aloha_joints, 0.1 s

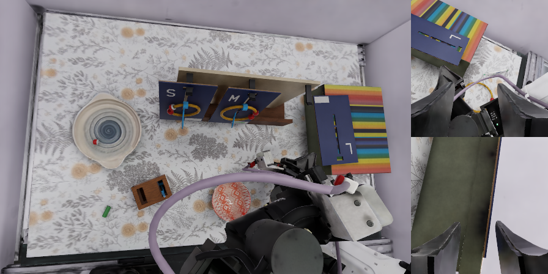R joints 45 106 35 39 70 -62, 337 -206 102, 87 -46 -16, 16 -4 99, 35. L joints -42 81 76 -2 30 -15, 260 -59 361, 30 -95 -11, -90 -32 31, 44. Camera 315 218 702, 12 -19 -97, -1 -98 19
[-0.742, 1.413, 1.326, -0.034, 0.530, -0.268, 0.47, 0.788, 1.847, 0.605, 0.688, 1.229, -1.085, 0.37]

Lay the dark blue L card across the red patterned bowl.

[-0.742, 1.413, 1.326, -0.034, 0.530, -0.268, 0.48, 0.764, 1.832, 0.608, 0.719, 1.253, -1.093, 0.36]
